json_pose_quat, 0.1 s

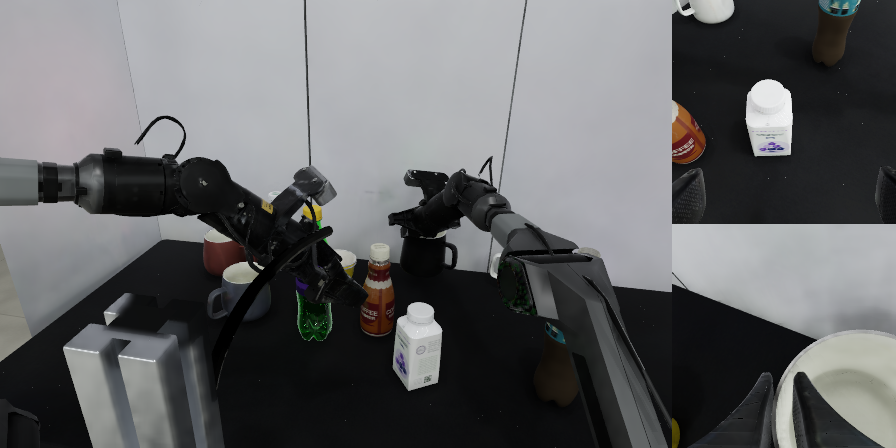R 611 -57 124, 62 45 -64, 46 -87 -17, 10. L 249 8 218, 38 -67 -64, -86 -51 2, 89. Camera -242 -90 512, 89 19 -41, 21 -98 0
{"right": {"position": [0.611, -0.057, 0.124], "rotation": [0.174, -0.888, -0.181, -0.386], "gripper": 0.010}, "left": {"position": [0.249, 0.008, 0.218], "rotation": [0.216, 0.789, -0.447, 0.363], "gripper": 0.089}}

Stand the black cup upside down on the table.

{"right": {"position": [0.607, -0.058, 0.134], "rotation": [0.191, -0.888, -0.165, -0.385], "gripper": 0.000}, "left": {"position": [0.251, 0.009, 0.222], "rotation": [0.227, 0.795, -0.426, 0.367], "gripper": 0.090}}
